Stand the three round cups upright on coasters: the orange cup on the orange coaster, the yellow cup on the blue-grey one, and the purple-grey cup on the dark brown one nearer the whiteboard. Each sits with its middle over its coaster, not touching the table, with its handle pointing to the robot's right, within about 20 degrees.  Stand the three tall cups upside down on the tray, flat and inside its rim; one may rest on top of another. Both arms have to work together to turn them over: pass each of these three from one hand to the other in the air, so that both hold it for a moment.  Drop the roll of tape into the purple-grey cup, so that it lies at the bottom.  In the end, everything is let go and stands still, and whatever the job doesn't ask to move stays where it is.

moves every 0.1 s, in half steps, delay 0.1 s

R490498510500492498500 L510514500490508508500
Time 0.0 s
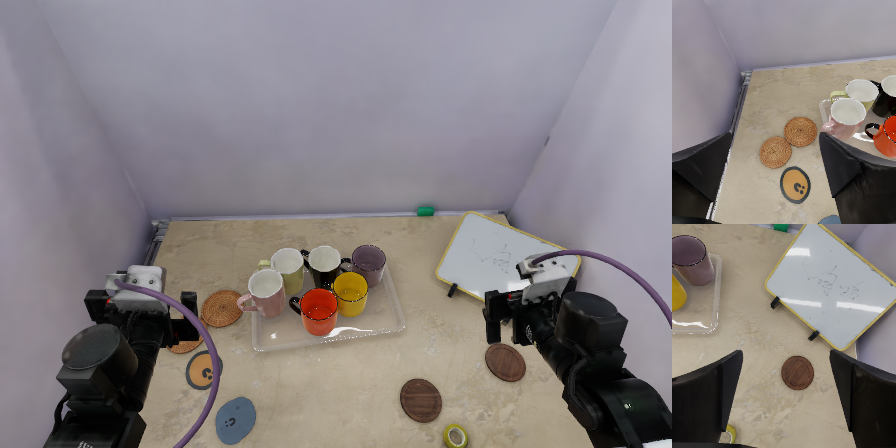C545 R582642342497539592598482511089 L427628336487513598598517511089

R477498522503486496500 L520528500480516517500
R456506546499472494494 L544542507468532530493
R438508565498462489494 L565548511457548541493
R415518591496450487488 L596550519452568550487
R397520610494442487492 L612546520450582555491
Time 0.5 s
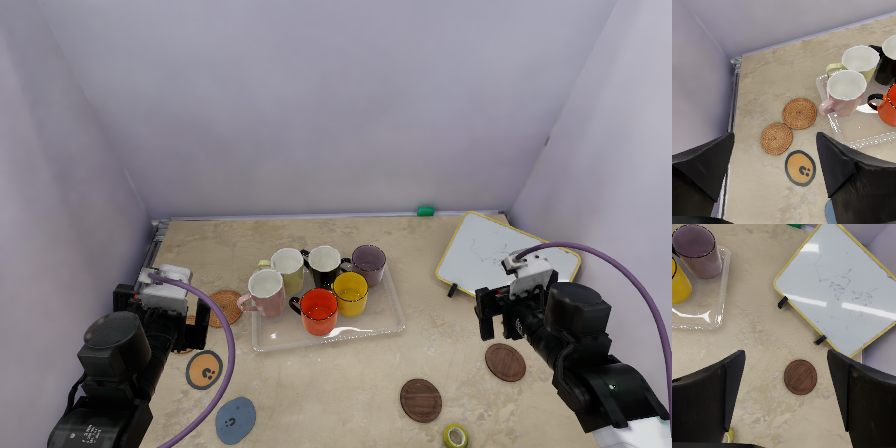C545 R576648349487547587595480525082 L434638339499533594594532490081

R387512620498438489487 L622552520450592559486
R384500626504436491492 L625558516448598559491
R381496627507434495487 L626562514448604555486
R380502625505434497492 L624564510449608551491
R380510621502434498487 L627562505450612545486
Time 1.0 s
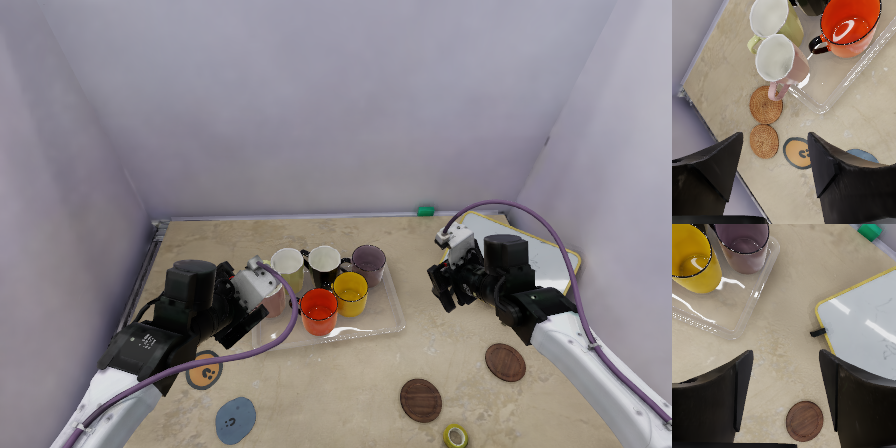C545 R557660372462560570578480559063 L457653346528570566556544429060

R379514617502434500492 L630564501450614539491
R380520611500434502487 L635564506449612531485
R382526603495436503492 L635564510449608523490
R387530600495440505487 L620564513455590513488
R389532598495442507492 L602566510458572508493
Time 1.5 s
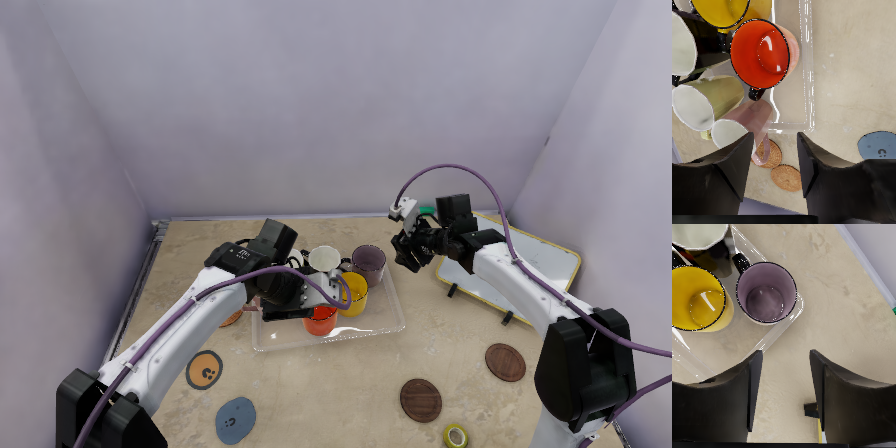C545 R537668398440562551553483583046 L482668356537591519492523403041

R407538582496452507491 L561554490465548503495
R424542567496462507500 L535536478471530500500
R450542525491474504500 L514512468480518498500
R469532502491482502500 L510490471487512495500
R480514486493486503500 L512484478491508492500
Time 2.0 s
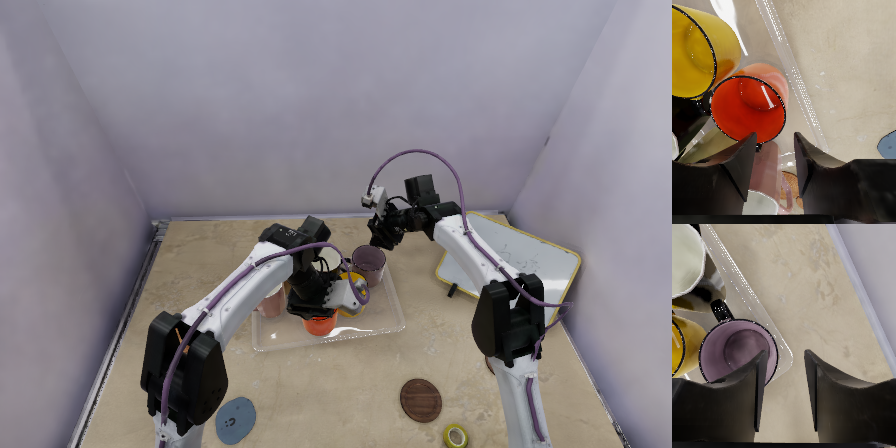C545 R525678413431562538538486592038 L489678357534594500474509404037

R485496485497490504500 L514486480493506493500
R483490491499490504500 L512488482493506493500
R485490493499492504500 L512488482493504495500
R485490493499492504500 L511488484493504495500
R485494493499492504500 L509490487495502495500
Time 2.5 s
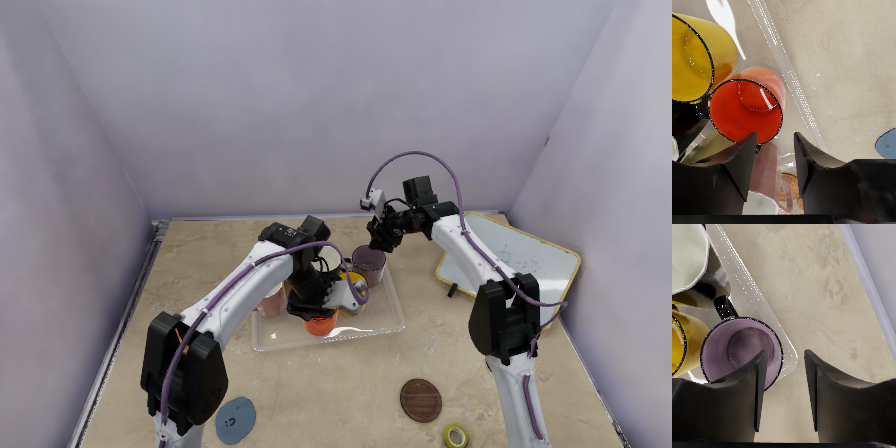C545 R525678413430562536536487592038 L490677356535594497472508404037

R487498493499494504500 L505494493
R491500494 L503500494
R494502497
hold
hold
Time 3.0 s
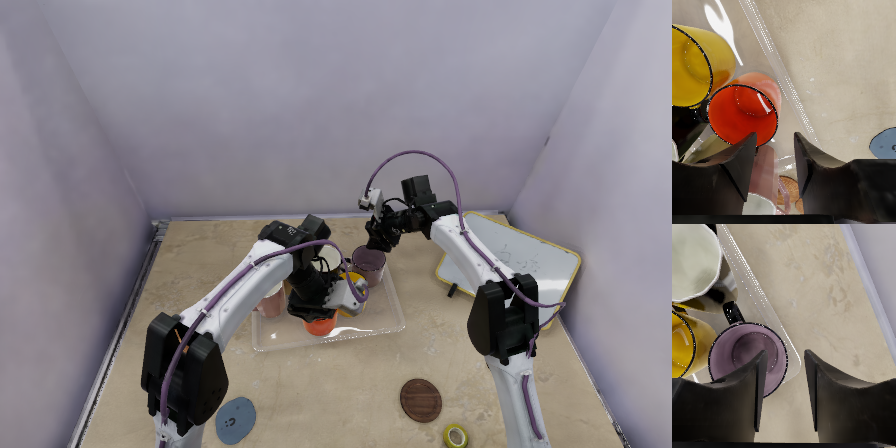C545 R523677412428561534534488593038 L491676354537593495472506404037

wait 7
R501508504 L500510502500500502500
R501512506498500498500 L500520502497500504500
R502534509494500497500 L498544502491500506500
R502552509491500496500 L498566502486500509500
R503560505489500496500 L498578502484500511500
R504562501489500496500 L498576502484500511500
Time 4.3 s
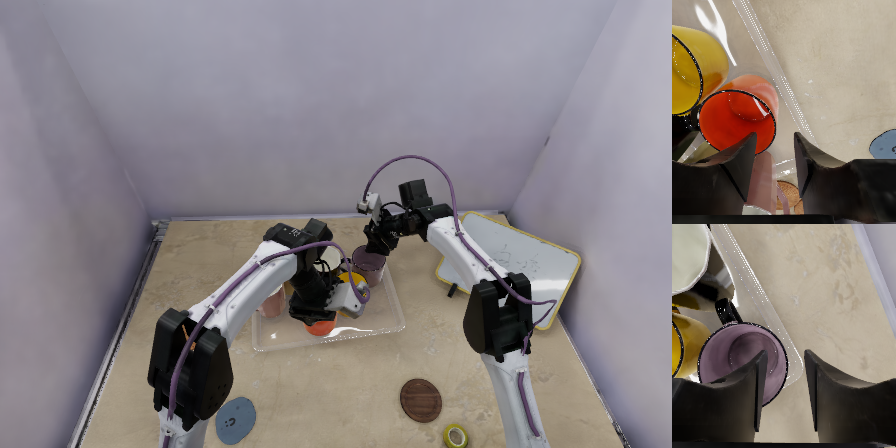C545 R523686412429563530533492594038 L491683354534593489471499404037

R504542501493500496500 L497556504488500508500
R504526503496500497500 L499538504493500505500
R505512505 L499520506
R505512505 L499508506
R506512503 L499504506
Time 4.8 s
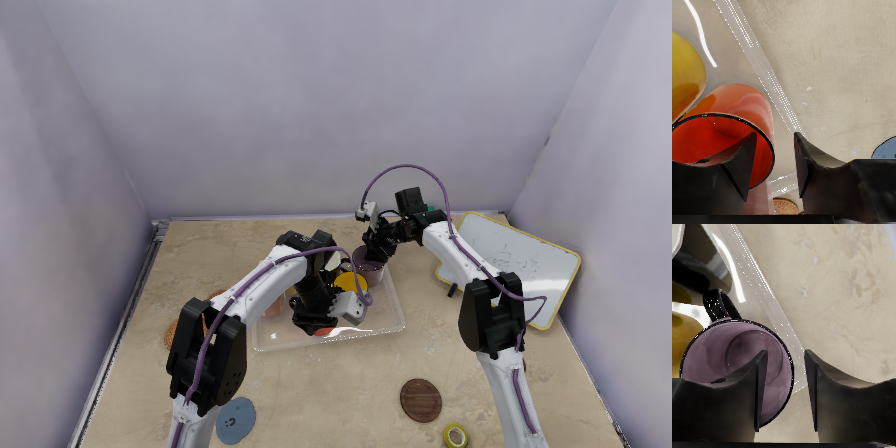C545 R522691412429564528532495594038 L491691354531594483471492404037

R507512504 L499504506
R507510504499502496463 L499504506502500500463
R507510504498502498463 L499504504502500502463
R507510504499502496476 L497506504500500502477
R506510501498502498488 L498506502500500502494
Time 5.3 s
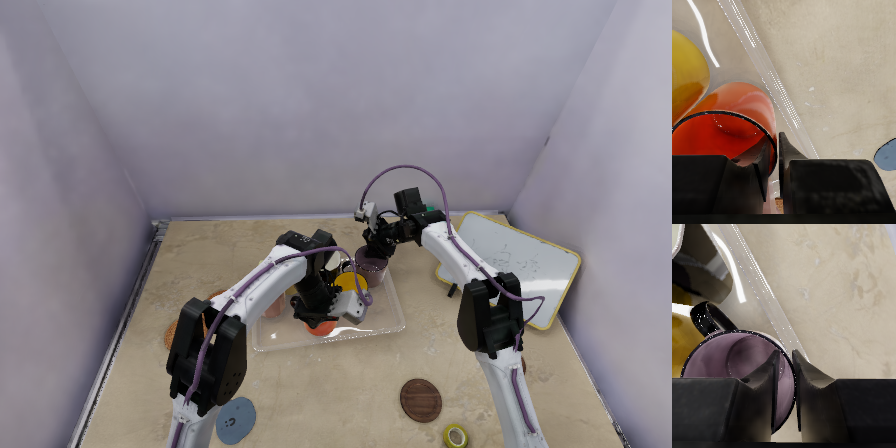C545 R522691412429564527532495595013 L491691355531594484471493404006

R513492498498502498488 L496484491502500500494
R519476496498500498488 L495464483502500500494
R533424500506504499490 L496432471507500497494
R544372507516508503490 L496398458511500496494
R558344493509524504490 L494354458520498492494
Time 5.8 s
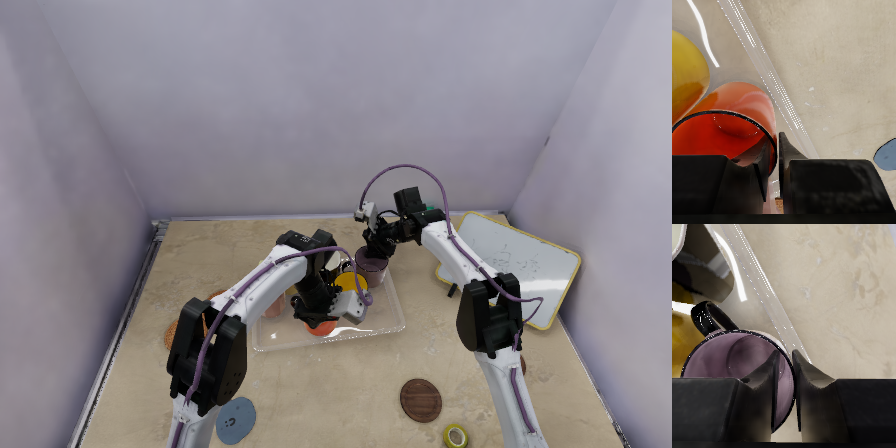C545 R522691411429566526531496595013 L491690354531594484471493405006

R569316479503538505490 L493316462527498485494
R586314456487562504490 L487300473534488484494
R596326437473578501490 L483300484534480482494
R593358422459592502490 L474326489527462487494
R584392413450600504490 L463352491518446491494
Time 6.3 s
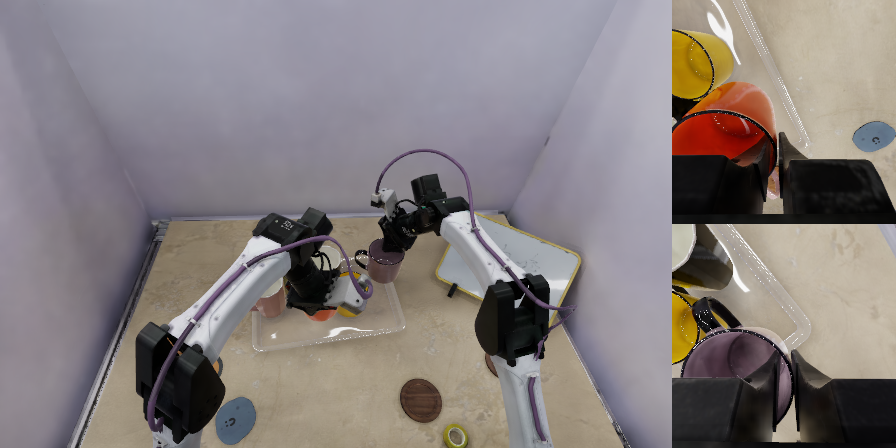C545 R536675405443573537559505581011 L491661351539592500476509403006

R584424404446608504490 L445396489505422497494
R589440399445614501490 L433428491496406501494
R593438400451620501490 L418458492489390504494
R595430402460624498490 L409472494487380506494
R595426400469626494490 L407484494487376506494
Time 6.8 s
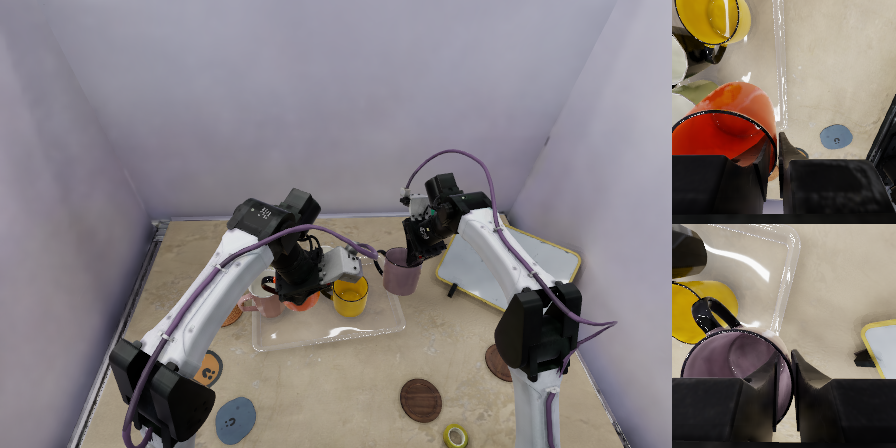C545 R551674388472590532594520526011 L482654350532594511525503403006

R595426400475628491490 L408492490487374506494
R597432399482630486490 L412498493491372504494
R600438395487632483490 L417498498495370503494
R604444394494634478490 L418498500501370504494
R607446393501634474490 L418496502503370505494
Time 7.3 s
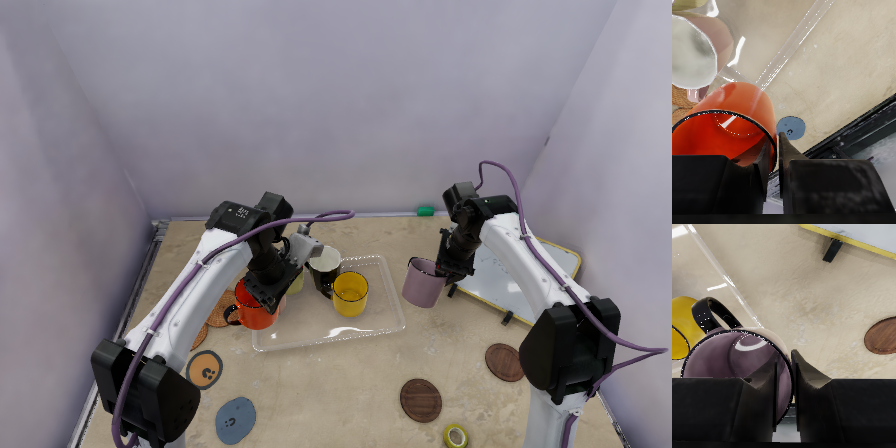C545 R567670370505597522590506456011 L467660348516598513583494445006

R611448391510632467490 L418496502507370505494
R615450390518632461490 L418498502509368508495
R620450387527628454490 L416502502511368508494
R626452386535626448490 L414502501512368511494
R628464387540616441490 L413504499514368511494
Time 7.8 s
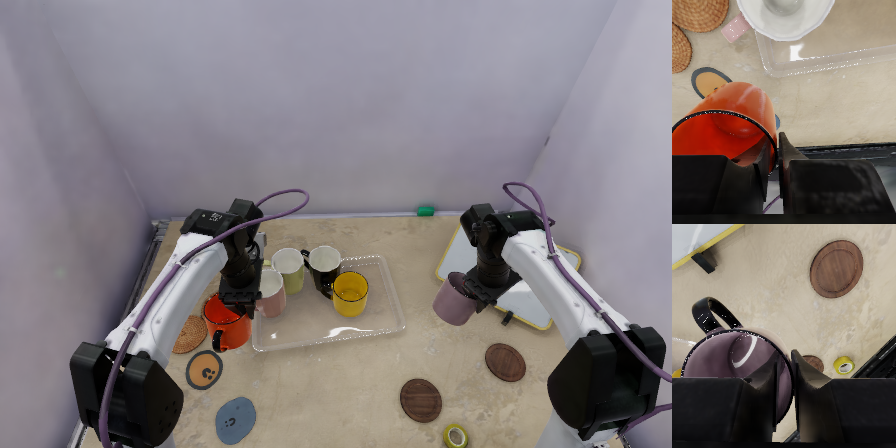C545 R583668351538592508539492408011 L454665347500599514599498516006

R628474391543608435490 L411504499516368513494
R616504398533588435490 L409506496520368514494
R606524409525570436490 L409506496521368516494
R583546431509546445490 L407508496523370519494
R565558448497530455490 L405508498524372521494
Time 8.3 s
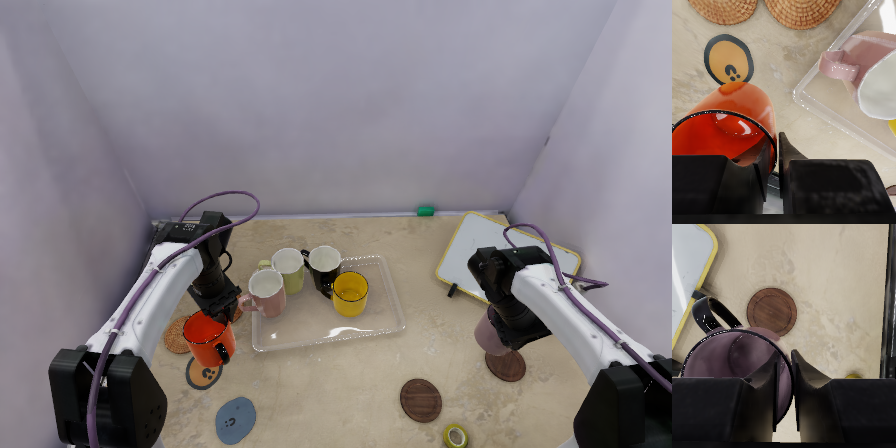C545 R599676332564576489490494401011 L440671347484598510561502579006

R550542475497516465490 L406510500528382522494
R538532491496508471490 L410512503530392522494
R533506496501504476490 L423526495524414521494
R531486496506502479490 L435540489521432518495
R530476492506500481490 L452540484513454517494
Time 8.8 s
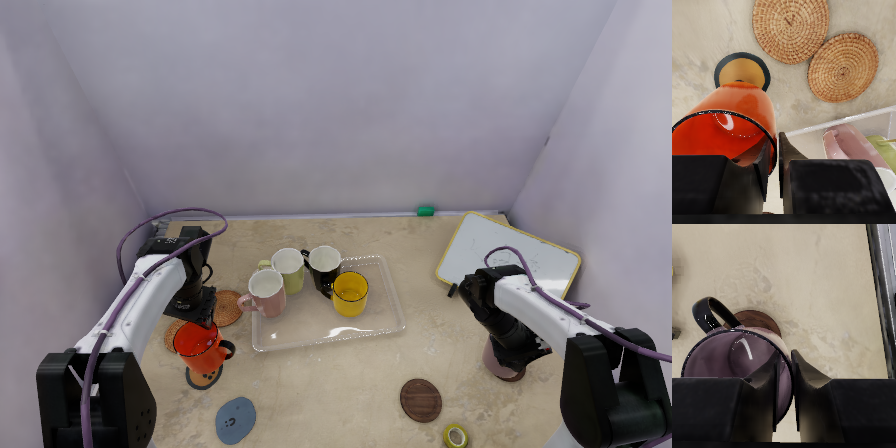C545 R601686330569569480483489402011 L428680347472596504507498600006

R531474490503500482490 L465530483509470514494
R529472487503500482490 L473502493510482512494
R529472487503500482490 L474490497510488512494
R527474487503500482490 L477484493508492512494
R523474488501500486490 L476484489506494511494
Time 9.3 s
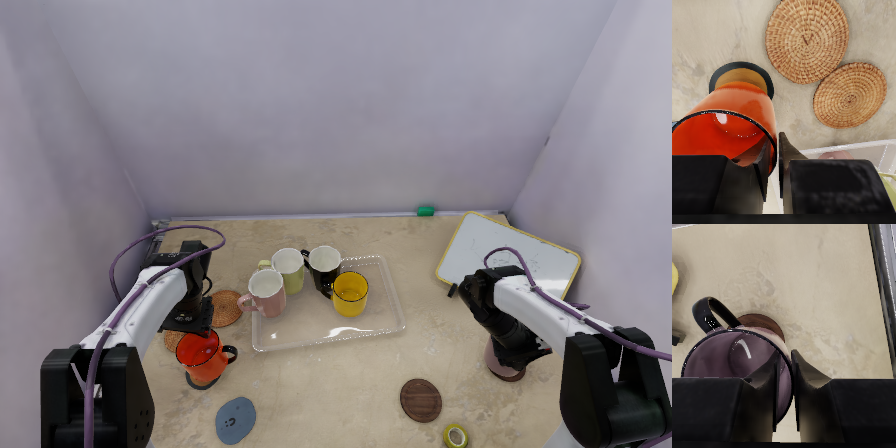C545 R603686330572567480482491402011 L427686346470595503497496600006

R516476491502498490490 L476484487504494511494
R509484496 L476484485504494511494
R504492499 L478482486504496511494
L486484489502496509495
R498504500 L493490495
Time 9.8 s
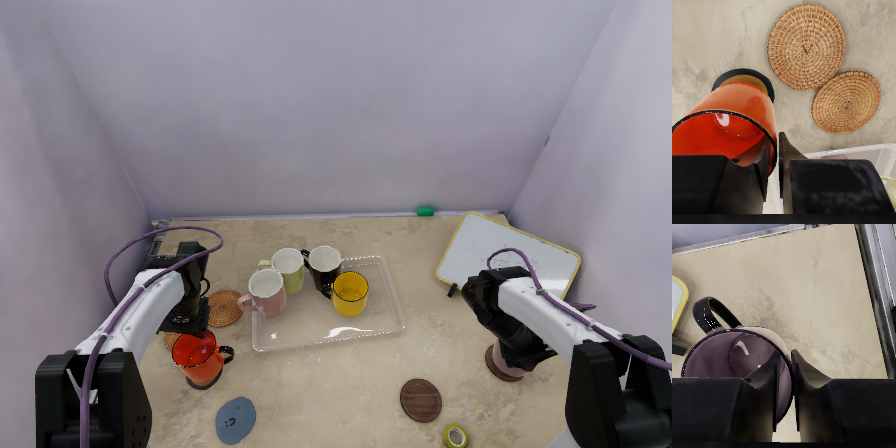C545 R605682329575564482482493402011 L424684345466594505495493600006

R498504502 L497500495
R498504500 L501504496
R498504502 L503504496
R498504500 L503504496
R498504502 L502504498
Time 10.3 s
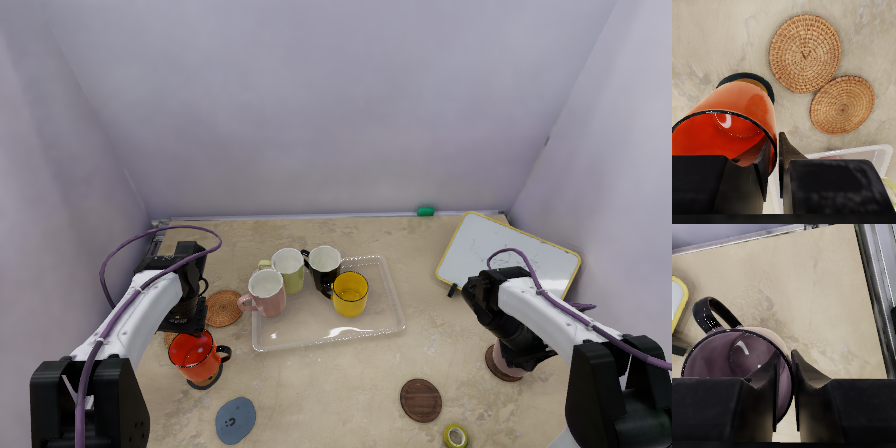C545 R605682328575564482482493402011 L423683345465594505494493600006

R498504502 L502504500
R498504502 L502504502
R498504502 L502504502
R498504502 L502504502
R498504502 L502504502
R498512502 L499514504
R498522502 L497524506
R498536502 L497532506
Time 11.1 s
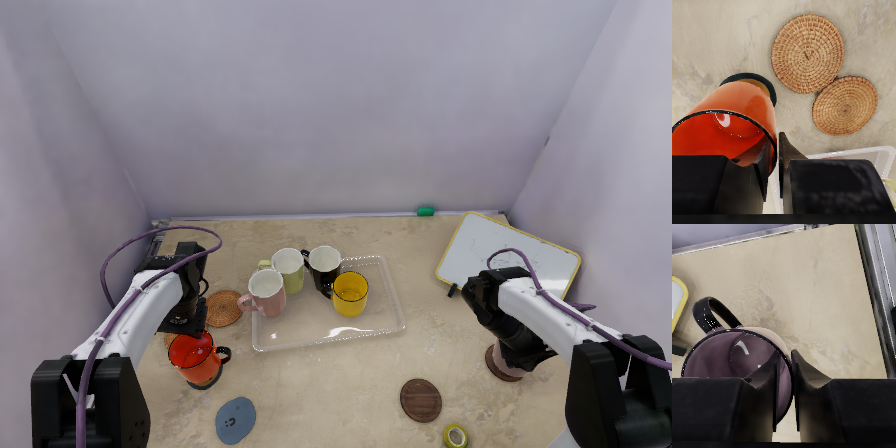C545 R605683328575564482482493402011 L423684345465594503494494600006

R495546503 L497540506
R495550505 L497536506
R495550507 L497530506
R494542509 L496520507
R494538509 L497514506
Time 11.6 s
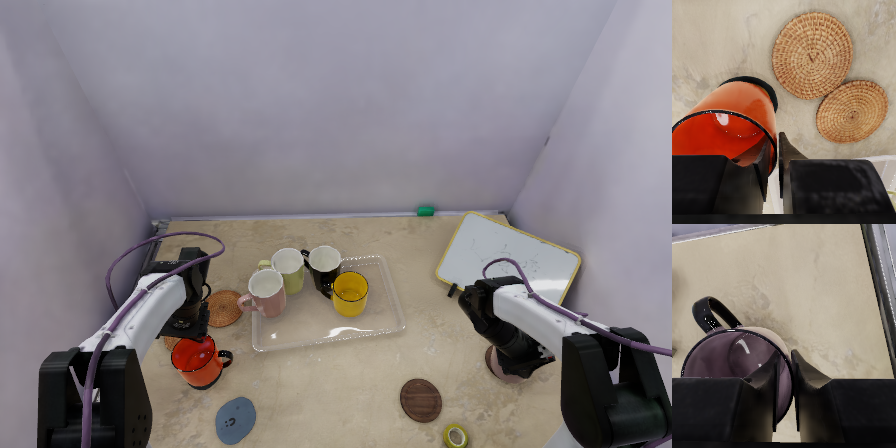C545 R606689327576563481482492402011 L423689345465594503494495600006

R492542509 L497510504
R492544509 L497510504
R489544506501502506490 L498510502
R487544504500504508490 L498510502
R485544503500504508490 L500506502500502498531
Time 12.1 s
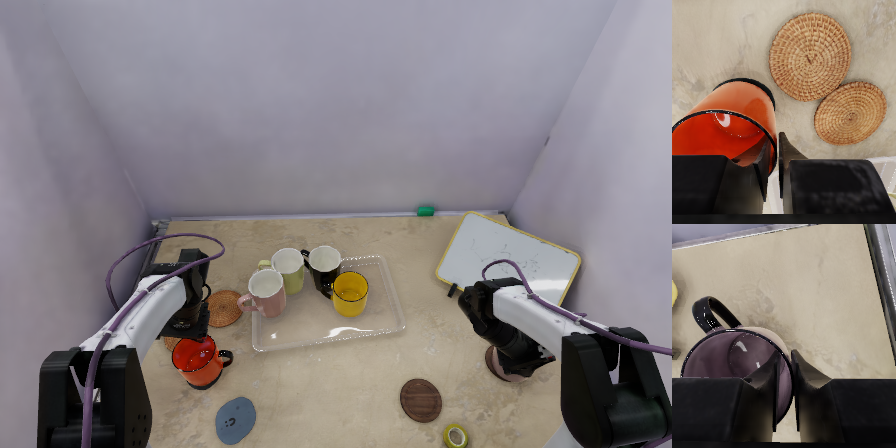C545 R606689328577561483483493402011 L423690345465594504493494600006

R485544503498504508490 L502504502500502498531
R482544500498504510490 L502502502500502498527
R482544500498504510490
R482544500498504512527 L504476501510500500500
R484544499498504512527 L504452503518500500500
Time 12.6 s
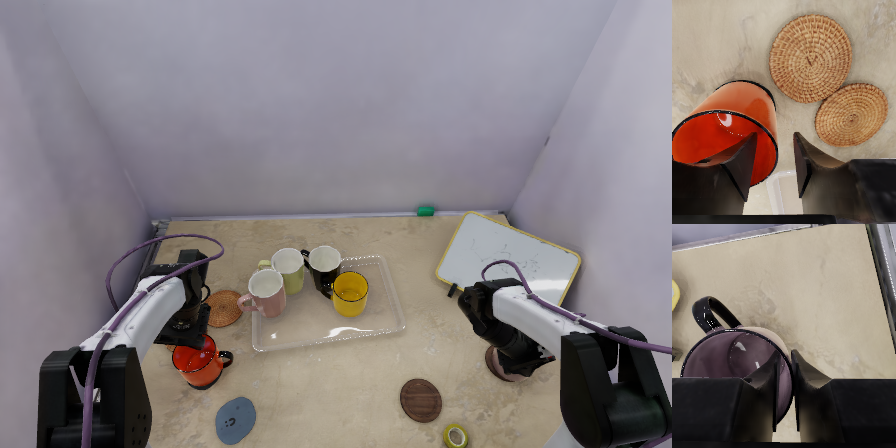C545 R607689329578560483484494402012 L423690345465594504494494600036

R482544498498504512524 L504424503529504500500
R482530500500504510500 L507400504537506499500
R485490501508504510500 L527404509533524498500
R490466500517502509500 L546422515525540497500
R490434498526502511500 L584454527511570498500
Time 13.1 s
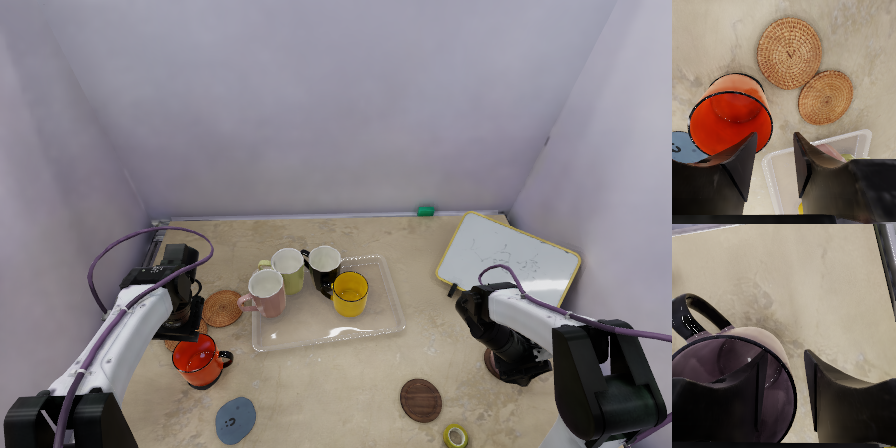C545 R606694328576562482482493402037 L423676345465591521500477597036

R493404496537502511500 L619472538504592499500
R491384494538500512500 L647474549504612499500
R490380488537496511500 L659472560508622500500
R470406476523486519505 L662474567510626502500
R452430464512476523505 L665476565511628504500
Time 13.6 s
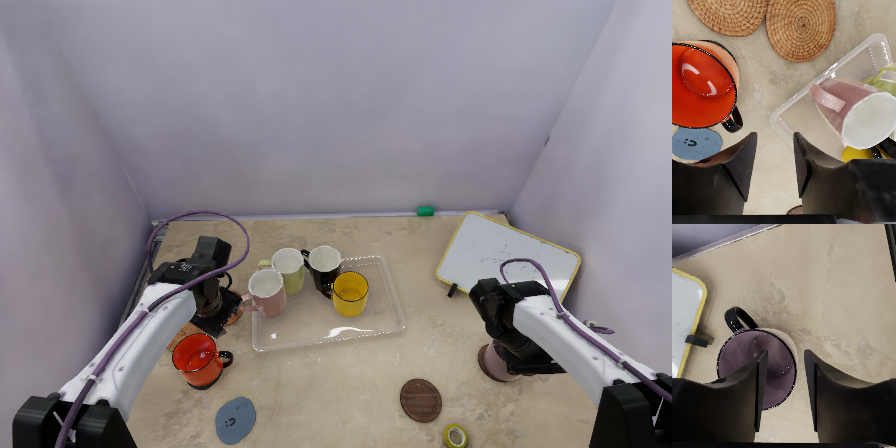C545 R604679329570571498481516403038 L447675350484592536558480579036

R418468439494456529512 L669474564517630505500
R397496421483440533509 L671472562521630506500
R379520401472424537515 L674470561526630505500
R372528393466414536510 L677468563527630505500
R371528399467410534516 L679468562532628504500
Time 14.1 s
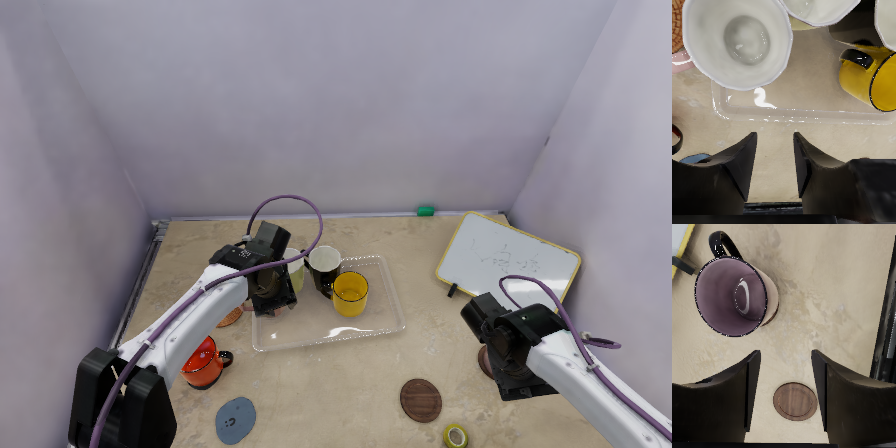C545 R584678317551584518516511402058 L477674359510590542597483514036

R372528406468408530510 L684468561536628505500
R400536419473424523511 L683470556538622503500
R423542434478438518505 L683468554541616500500
R459540457486464511500 L660482548535594499500
R480530476492480509500 L637494539529576496500
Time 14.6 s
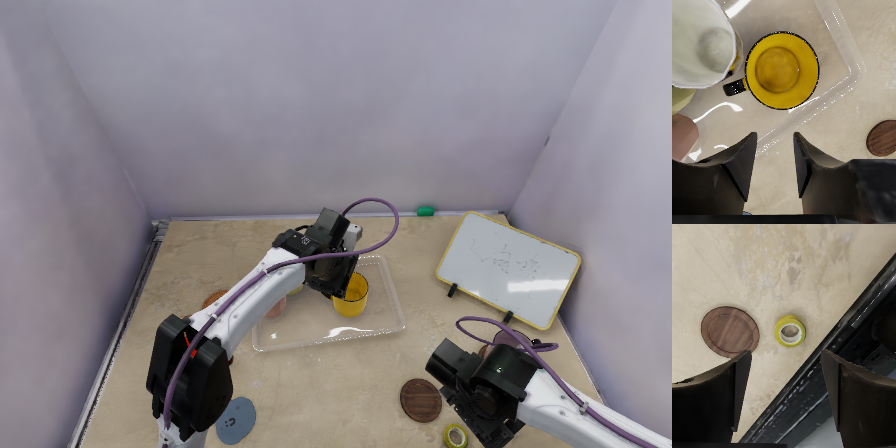C545 R566687302531593521559498419071 L508674370535585540583492445036

R489514492498490508500 L593506524517550495500
R493502496501494506500 L560510514509532496500
R494494501503494505500 L539496508507520493500
R496490499503496505500 L533482507508512491500
R498490500502496502500 L533472507508510489500
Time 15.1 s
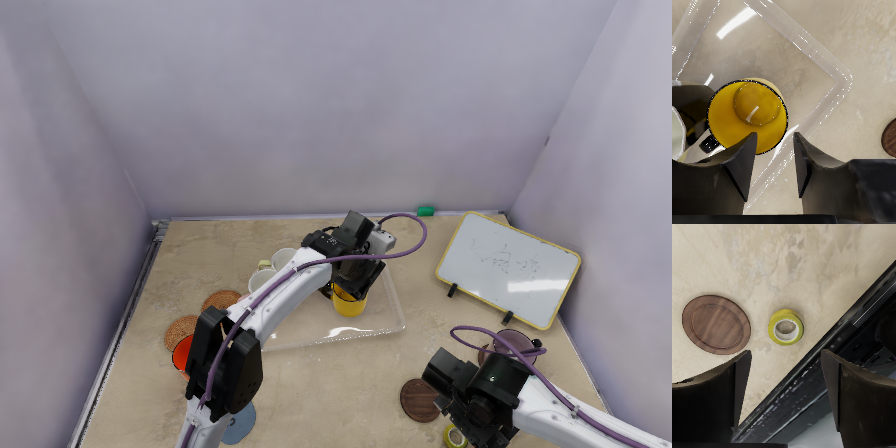C545 R565690302529594520561498421071 L515680372539585536572497430036

R498490498 L534472505507508487500
R498490498 L534472505507506487500
R498492498 L534474505505506487500
R500494498 L530476504506506489500
R500494500 L526480505506504491500
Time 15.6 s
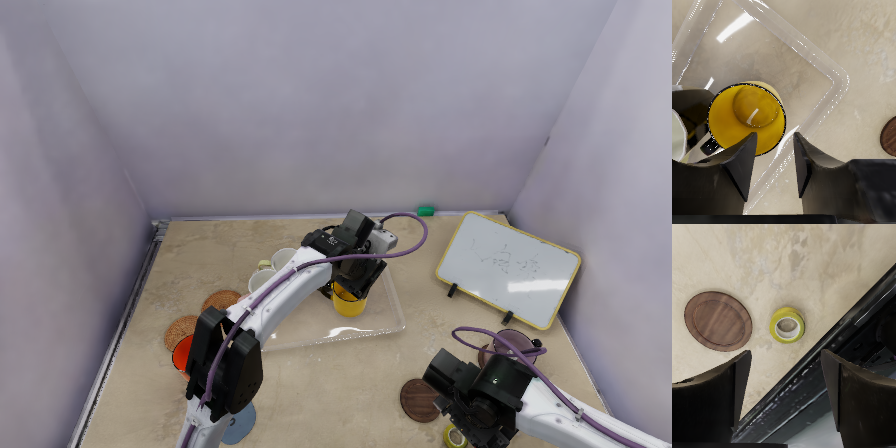C545 R564689301527594521562500422071 L517677373542583537570496429036

R500496500 L516492501503502494500
R500496500 L506498501
R498496502
R497496504 L496502501
R497498504 L496502501
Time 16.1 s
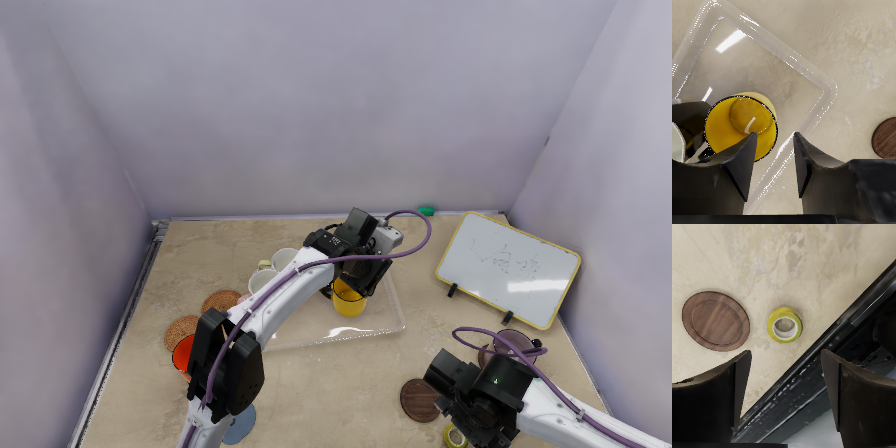C545 R565689301528594521562499422071 L520676373545581537568495427036

L496502501
L494502501
L494502499
L494502499
L496502499
L496502499
R500510500 L496512499497500504500
R500520500 L496522497
R500546500 L496546497493500507500
R500570498 L499570496488500510500
